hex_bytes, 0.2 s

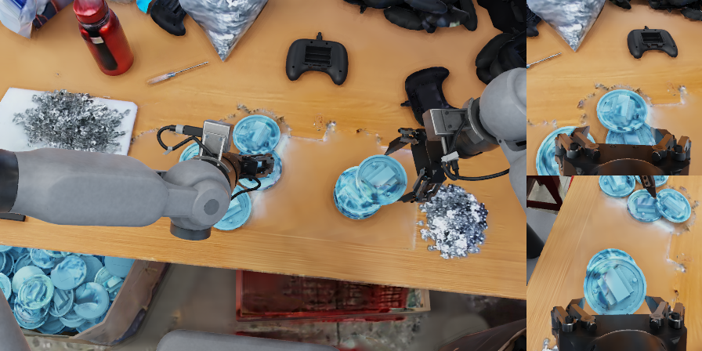R 223 1055 338, -40 92 -6, -16 -1 99, 84. L -33 1086 399, 21 82 53, 97 -9 -25, 87. Camera 1142, 0 95 31, 100 0 0

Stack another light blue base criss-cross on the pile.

8C37F78A78008008001F781581E90D83F7C27B0000
